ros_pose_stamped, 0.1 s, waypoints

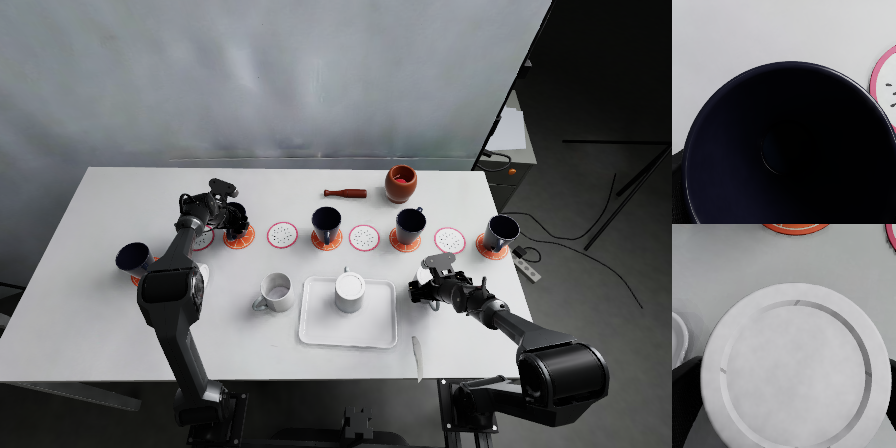R 288 -247 65, 54 11 -83, 19 -98 0, 99. L 499 305 86, 44 -19 -88, -42 -91 -1, 83. Camera -94 26 952, 55 -2 -84, -4 -100 0
right_pose: {position: {x: 0.2880, y: -0.2470, z: 0.0652}, orientation: {x: -0.953, y: -0.090, z: -0.288, w: 0.028}}
right_gripper: {position: 0.0988}
left_pose: {position: {x: 0.4986, y: 0.3053, z: 0.0864}, orientation: {x: 0.946, y: -0.207, z: 0.244, w: 0.047}}
left_gripper: {position: 0.0835}

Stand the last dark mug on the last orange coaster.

right_pose: {position: {x: 0.2937, y: -0.2470, z: 0.0676}, orientation: {x: -0.950, y: -0.088, z: -0.297, w: 0.032}}
right_gripper: {position: 0.0994}
left_pose: {position: {x: 0.4967, y: 0.3053, z: 0.0759}, orientation: {x: 0.946, y: -0.213, z: 0.238, w: 0.051}}
left_gripper: {position: 0.0421}
